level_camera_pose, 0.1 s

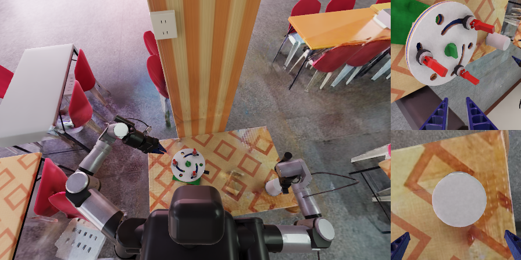R 502 1107 241, 28 96 0, -1 0 -100, 102. L -193 918 365, 68 73 -5, 73 -66 17, 22. Camera 1314, -2 88 48, 100 2 0
R625777310528596500499500400102 L452730341568573495573434517022

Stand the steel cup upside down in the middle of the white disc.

R626780309526597500499500400103
